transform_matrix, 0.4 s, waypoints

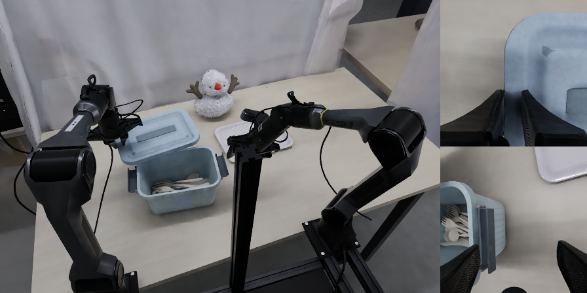R 251 -121 152, 31 37 -88, -6 -91 -40, 76. L 382 226 182, 26 0 -96, 13 -99 4, 17. Camera -323 118 838, 66 -20 -72, -29 -96 0
right matrix: 0.950 -0.065 0.306 0.251 -0.180 -0.913 0.366 -0.121 0.256 -0.403 -0.879 0.152; gripper: 0.076
left matrix: 0.955 0.135 0.264 0.382 0.140 -0.990 -0.002 0.226 0.261 0.039 -0.965 0.182; gripper: 0.017

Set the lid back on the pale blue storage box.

right matrix: 0.950 -0.065 0.306 0.251 -0.181 -0.913 0.366 -0.121 0.256 -0.403 -0.879 0.152
left matrix: 0.967 -0.047 0.249 0.290 -0.039 -0.999 -0.037 0.189 0.251 0.027 -0.968 0.165; gripper: 0.000
